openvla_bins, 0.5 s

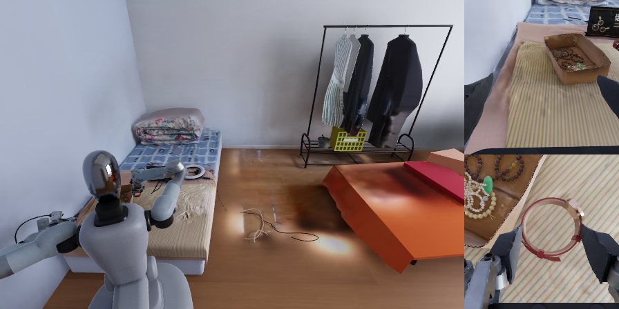R -752 312 1822, -36 55 75, 74 -32 59, 52. L -1009 372 1440, -9 -22 97, 100 -3 9, 92. Camera 1275, 0 -87 -49

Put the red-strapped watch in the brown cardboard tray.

71 120 137 132 112 121 32 128 128 128 128 128 128 255
